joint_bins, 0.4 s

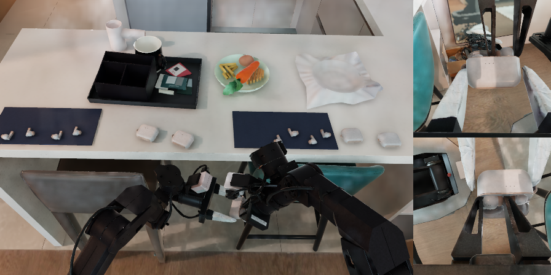R joints 29 124 -97 47 21 -44, 338 -75 26, 8 43 -90, 98 -22 -2, 23. L joints -29 154 -73 -83 -72 -7, 357 -53 8, -21 -98 -2, -98 21 0, 60. Camera 5 15 751, 61 2 -79, 6 -100 2

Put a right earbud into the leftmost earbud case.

128 128 128 129 129 128 97 128 128 128 128 128 128 49
